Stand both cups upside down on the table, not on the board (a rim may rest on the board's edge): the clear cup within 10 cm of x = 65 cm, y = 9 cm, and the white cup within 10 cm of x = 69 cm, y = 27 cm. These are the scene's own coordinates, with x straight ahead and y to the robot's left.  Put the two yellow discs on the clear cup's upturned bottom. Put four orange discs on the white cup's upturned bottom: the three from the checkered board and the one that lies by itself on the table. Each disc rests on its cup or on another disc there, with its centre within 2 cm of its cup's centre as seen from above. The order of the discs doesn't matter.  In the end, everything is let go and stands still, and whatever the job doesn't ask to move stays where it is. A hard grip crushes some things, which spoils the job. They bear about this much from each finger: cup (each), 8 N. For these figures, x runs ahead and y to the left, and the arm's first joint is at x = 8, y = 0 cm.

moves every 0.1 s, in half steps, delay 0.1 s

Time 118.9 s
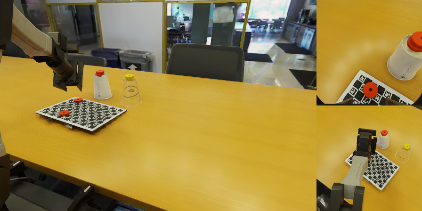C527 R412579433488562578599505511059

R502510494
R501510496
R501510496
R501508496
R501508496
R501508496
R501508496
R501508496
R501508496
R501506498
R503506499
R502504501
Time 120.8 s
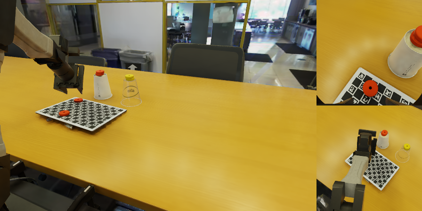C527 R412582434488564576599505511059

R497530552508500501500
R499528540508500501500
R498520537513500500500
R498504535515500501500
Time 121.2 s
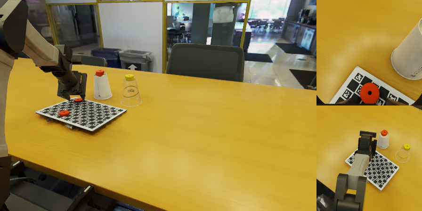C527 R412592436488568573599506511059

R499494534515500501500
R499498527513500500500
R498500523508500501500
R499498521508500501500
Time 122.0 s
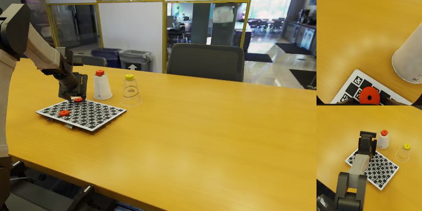C527 R412593438488565575599506511059

R501494515506500500495
R500494513504500499495
R500494511504500499495
R501494509503500499495
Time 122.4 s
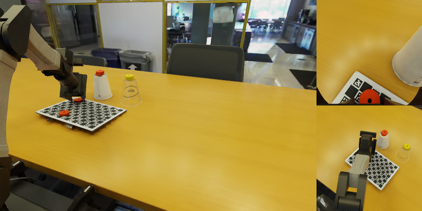C527 R412593440488564576599506511049

R502494505503500499495
R501494503502500501495
R501494503500500500495
R502494501500500500495
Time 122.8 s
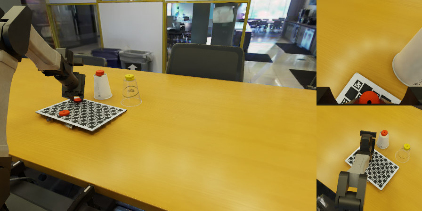C527 R412593441488563577599506511039

R502496501500500500495
R503500497500500500495
R501500496500500500495
R501502496498500499495
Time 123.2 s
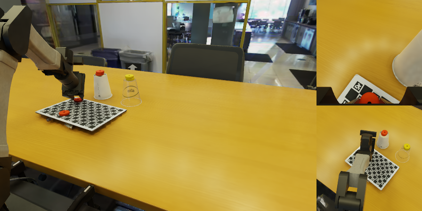C527 R412592441488563577599506512036

R500476500504500499508
R501452503508500501500
R510414508509502499500
R521374512511504500500
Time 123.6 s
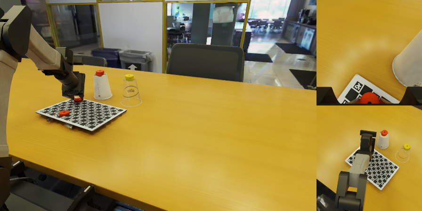C527 R412592441488563577599506512035

R535328514510506497500
R550296513508510494500
R571308514505514493500
R582344507498516493500
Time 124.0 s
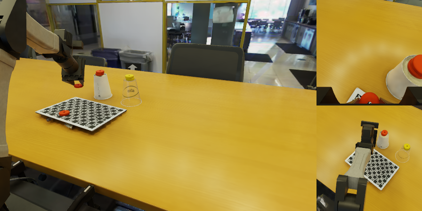C527 R413577446488560579599505511035

R592396504492518493500
R595438506487520493500
R587498518485518495500
R576546524480516495500
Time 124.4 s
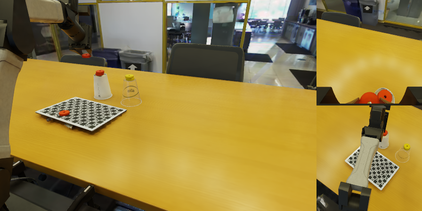C527 R426544455496549587600503503035

R555580524478512497500
R536584525484510497500
R522582510484506497500
R516574501486506497500
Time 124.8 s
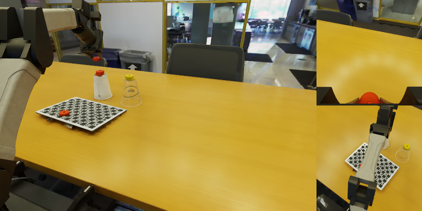C527 R433552461499553585600503499035

R515552499491506497500
R516542497492506497500
R511540493492504497500
R508544490491504497500
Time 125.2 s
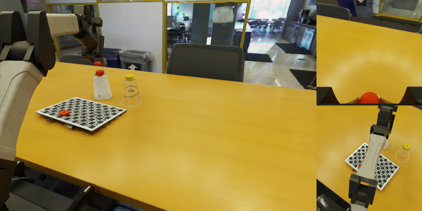C527 R433557462499555584600503499035

R508538490491504497500
R509524493493504495500
R508518494495504496500
R508518494495504496500
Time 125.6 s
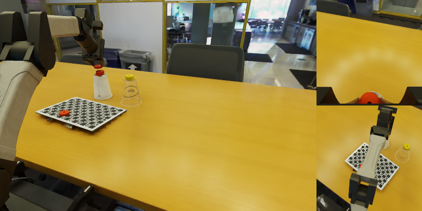C527 R433559461499557582600503499035

R510518495495504496500
R510518495495504496500
R508518494495504496500
R506518496
R504518495
R501512496
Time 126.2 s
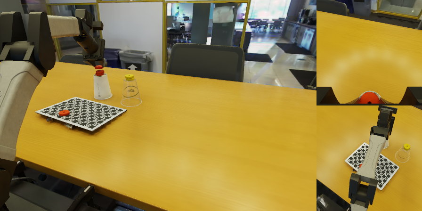C527 R434560461502557582600501497035

R501510498
R500504500
hold
hold
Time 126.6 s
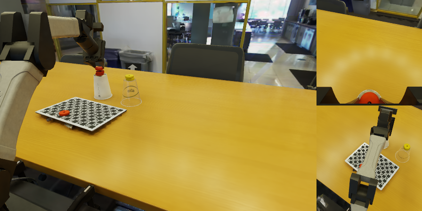C527 R435561461502558581600501497035

hold
hold
hold
hold
